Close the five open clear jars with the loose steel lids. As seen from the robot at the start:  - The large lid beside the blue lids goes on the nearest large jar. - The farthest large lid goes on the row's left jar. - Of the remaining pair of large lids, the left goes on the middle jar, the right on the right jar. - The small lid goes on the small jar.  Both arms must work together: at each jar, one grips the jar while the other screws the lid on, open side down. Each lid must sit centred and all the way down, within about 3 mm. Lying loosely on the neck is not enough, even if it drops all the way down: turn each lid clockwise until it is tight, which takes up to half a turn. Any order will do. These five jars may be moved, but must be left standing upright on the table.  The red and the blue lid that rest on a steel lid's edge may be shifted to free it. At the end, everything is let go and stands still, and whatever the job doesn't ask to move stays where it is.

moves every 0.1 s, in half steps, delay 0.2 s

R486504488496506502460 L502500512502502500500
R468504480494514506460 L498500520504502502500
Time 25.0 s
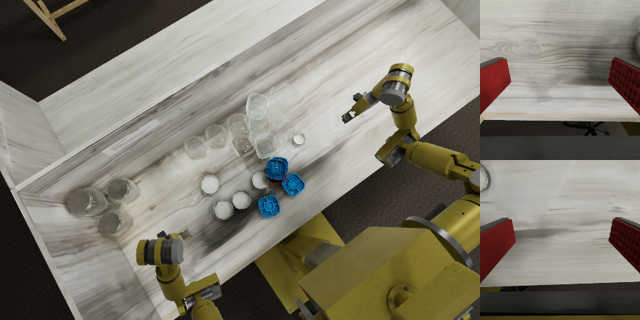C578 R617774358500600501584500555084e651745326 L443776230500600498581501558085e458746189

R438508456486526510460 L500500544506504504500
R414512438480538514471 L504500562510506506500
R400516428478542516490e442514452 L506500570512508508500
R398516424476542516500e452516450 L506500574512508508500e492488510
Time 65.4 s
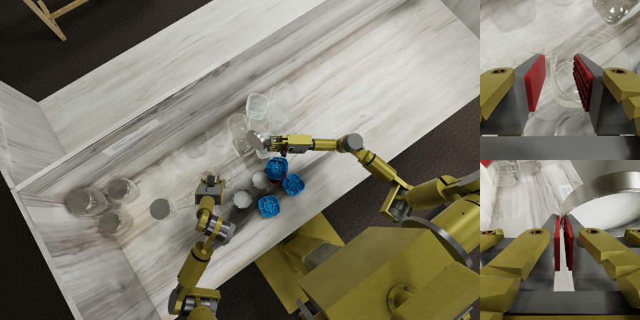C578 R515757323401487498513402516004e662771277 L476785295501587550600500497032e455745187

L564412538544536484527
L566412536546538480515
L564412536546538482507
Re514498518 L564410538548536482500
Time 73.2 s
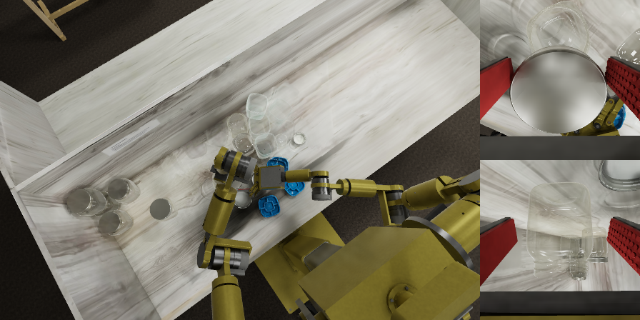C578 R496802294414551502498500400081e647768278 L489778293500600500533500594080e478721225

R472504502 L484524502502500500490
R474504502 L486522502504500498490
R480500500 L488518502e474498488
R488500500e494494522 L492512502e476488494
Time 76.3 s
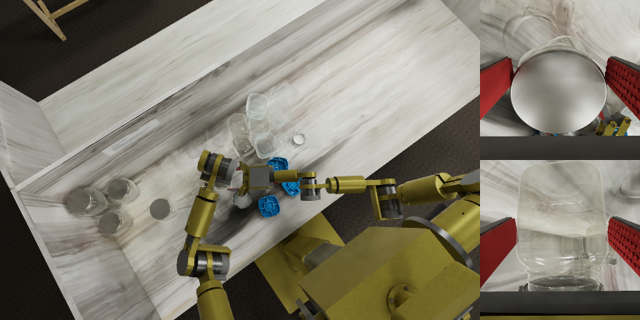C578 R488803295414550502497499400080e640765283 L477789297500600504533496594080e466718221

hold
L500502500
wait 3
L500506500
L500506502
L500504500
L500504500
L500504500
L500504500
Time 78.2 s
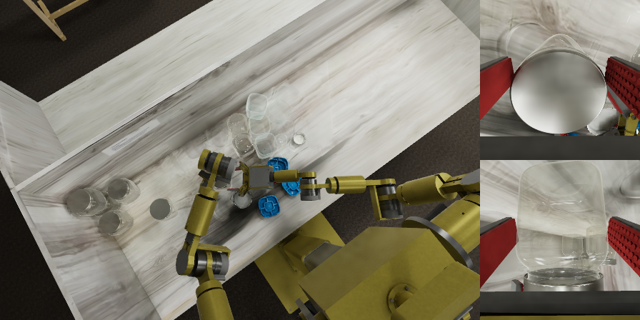C578 R488803295414550502497499400080e640765283 L478791299502600503562496579080e466717222

L506500506500538500490
L506500504500538500490
L508502504500538500490e514500508
L508502504500538500490e516502508
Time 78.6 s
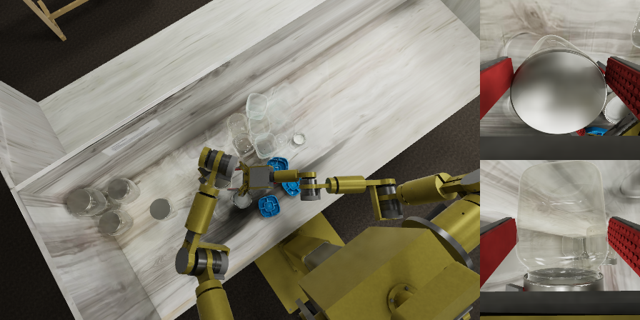C578 R488803295414550502497499400080e640765283 L479791300503600503584496554079e467714223

L510502504500538500490
L508500504500538500490
L508500502500536500490
L508500502500534500490
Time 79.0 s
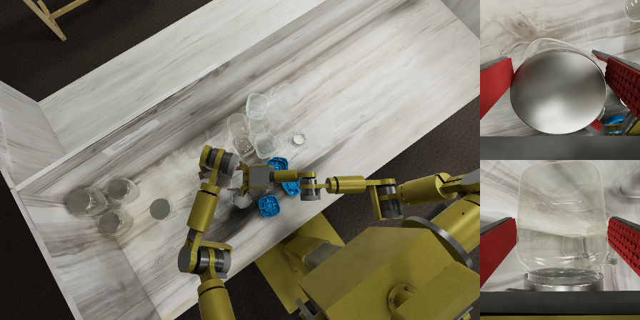C578 R488803295414550502497499400080e640765283 L481791301503600503596496527079e468714224

L508502502500534500490
L508502500500536500490e514504506
L508500500500536500490e514506506
L512500500500534500490
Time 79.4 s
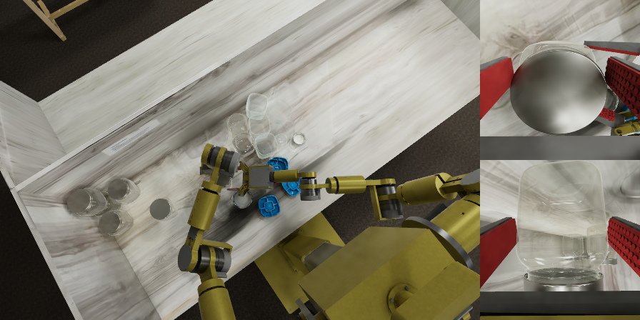C578 R488803295414550502497499400080e640765283 L482791301503600502600497500079e469712225

L508500500500534500490
L508500500500534500490
L508500498500534500490
L508500498500536500490
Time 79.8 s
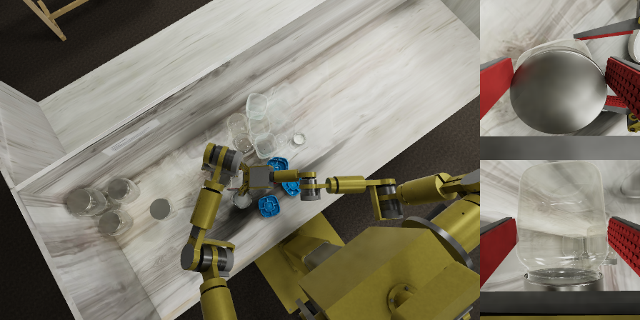C578 R488803295414550502497499400080e640765283 L484791301504600501597497477080e470712226

L508500496500536500490
L506500496500536500490e510508502
L506500496500536500490e512510502
R500500500500500500490 L510502496500536500490
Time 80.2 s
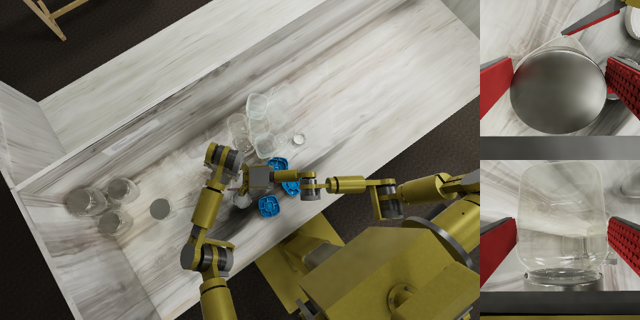C578 R488803295414550502497499400078e640765283 L485791300503600500586497450079e471712226

R500500500500500500491 L500500500500500500490
R500500500500500500492 L500500500500500500490
L502500498500508500490
L500498500
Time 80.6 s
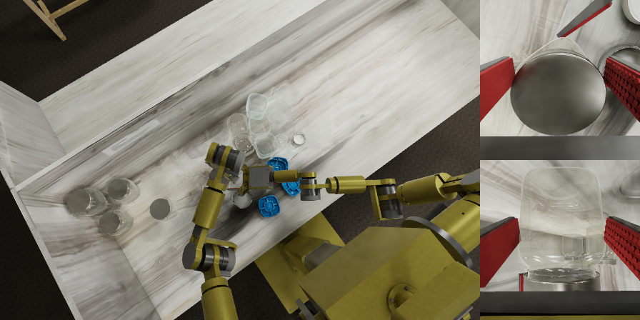C578 R488803295414550502497499400076e640765283 L485791300503600500581498441078e472713226

hold
hold
R500500500500500500514
R500500500500500500508
R500500500500500500507
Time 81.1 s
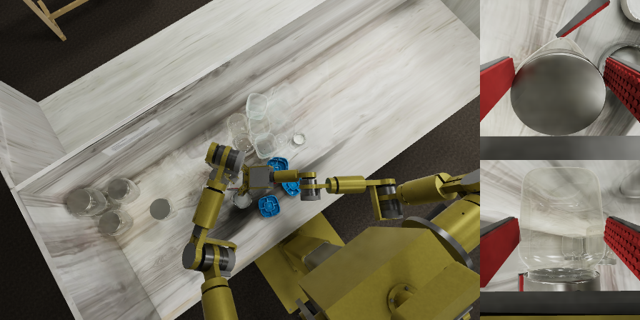C578 R488803295414550502497499400076e640765283 L485791300503600500580498439078e472713226

hold
hold
hold
hold
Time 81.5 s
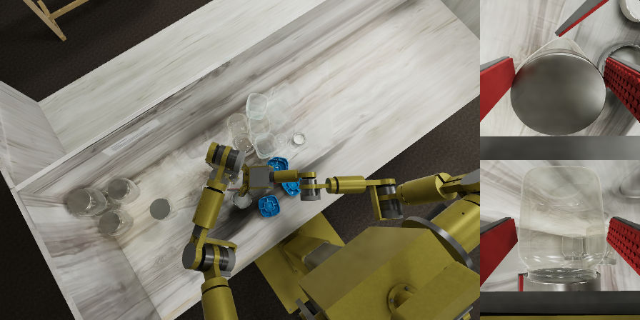C578 R488803295414550502497499400081e640765283 L485791300503600500579498439078e472713226

R506498500
R514494500
R528488500 L500494500
R536480498 L500486500
R538466498 L500476500
R538456498 L500468500
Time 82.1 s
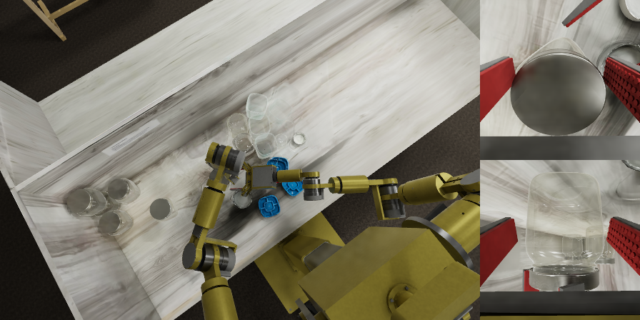C578 R493801295414551502497499400081e644766284 L485791299503600499579497439078e471712226

R528464500 L500472502
R518478500 L500480502
R508490500 L500490500
hold
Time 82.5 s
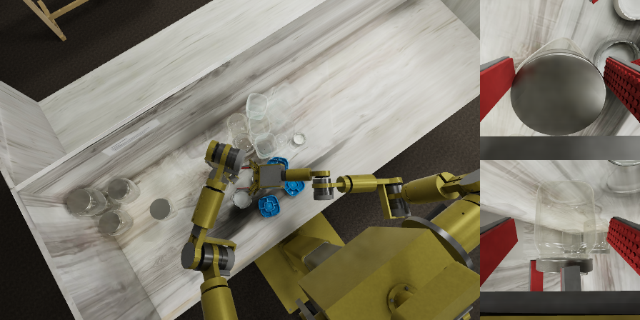C578 R499794295414551502497500400081e648768285 L485786299503600499579497439078e471710227

hold
hold
R500500498500500500460 L486500486500490500490
R502500496500500498460 L474502470500480500490
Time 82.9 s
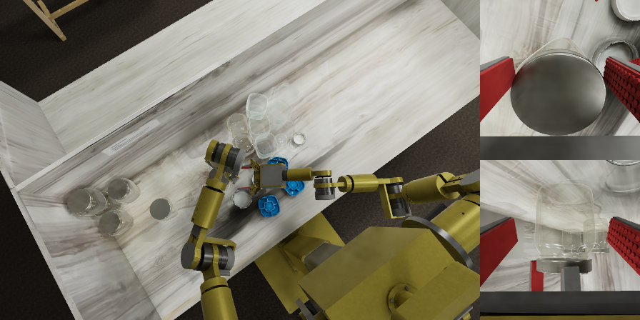C578 R499793295414551502497500400081e648768285 L485785299503600499579497439078e470710226

R504502496500498494460 L446504440500462500490
R504502496500498492473 L426502416500448500490
R502500494500498492492 L414504404500442500490
R502500492500498490500 L410506400500438500490
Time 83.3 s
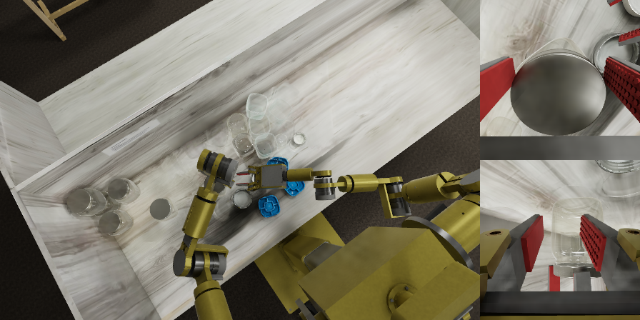C578 R501795294416555502498500400026e647767286 L476784288503600500593497463078e461718217

R504500494502498490500 L410506398500438500490
R504500494502498492500 L410504396500438500490e464556412
R504502494500498492500 L410504398500438500490e474552414
R504502492500498490500 L412504398500436500490
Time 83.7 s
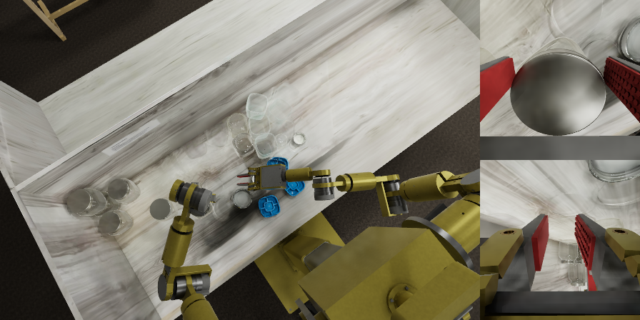C578 R502795293420561501499500400026e644766288 L457785267503600502600497509078e449729199

R502500494500498490500 L418506404500440500490
R502498492500496490500 L424510412500446500490
R504500494502496490500 L454526448500470500490
R502500494502498492500e480492500 L484540482500490500490
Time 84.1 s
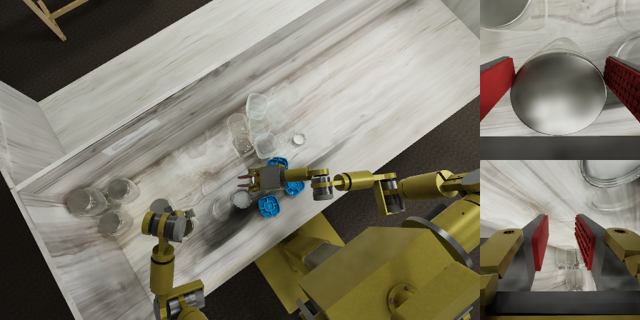C578 R502795292424565499501500400026e640764289 L441786250502600503588497547078e445737185

R504502494500498492500 L500530496
R504502492500498490500 L500514498
R504502494500498490500 L500504498500502500514
R502500494500498492500 L500500498500502500507
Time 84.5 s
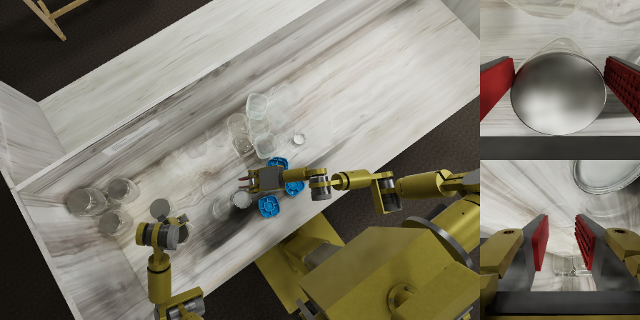C578 R504795290430571498503500400026e636762290 L438792245502600503583496556078e445740178

R502500494502498490500 L496496506500500500505
R504500494502496490500 L492492512
R504500492500496492500 L492468510
R504502494500498492500 L496446506
